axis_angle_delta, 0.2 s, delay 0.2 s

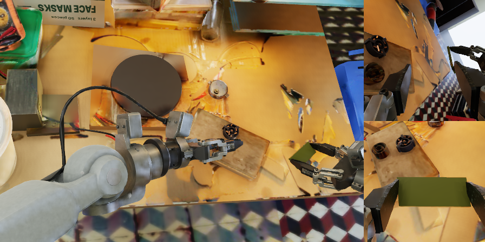R 413 -239 104, 60 53 -60, 57 -81 -15, 72. L 428 -62 139, 27 -89 -36, -36 -44 82, 45. Camera 169 195 847, 39 -21 -90, -9 -98 18

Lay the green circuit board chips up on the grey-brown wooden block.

right position: 0.9 2.7 4.6; rotation: 0.70 -0.43 0.57 11.0; gripper: 3.1
left position: -0.4 0.4 1.3; rotation: -0.73 0.64 0.24 10.9; gripper: 5.0
